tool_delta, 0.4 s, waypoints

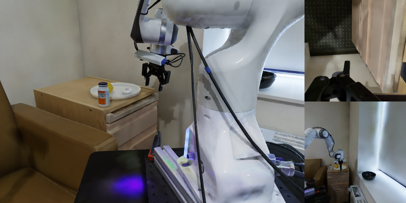R 7 307 1045, -13 98 12, -80 -17 58, 69. Camera 412, 0 34 94, 100 0 0

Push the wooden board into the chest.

R515480487500503497514
